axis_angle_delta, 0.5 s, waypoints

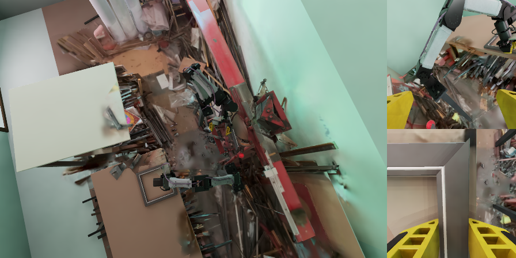R -460 -102 -64, 1 33 -94, 100 -1 1, 27. L -24 24 256, -54 -79 -28, -70 61 -38, 94. Camera -248 -97 1397, 7 17 -98, 93 -36 0

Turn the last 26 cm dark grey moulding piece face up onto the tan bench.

right position: 0.0 -0.1 -0.2; rotation: -0.32 -0.80 -0.51 0.5; gripper: 6.6
left position: 0.0 0.0 0.0; gripper: 9.4
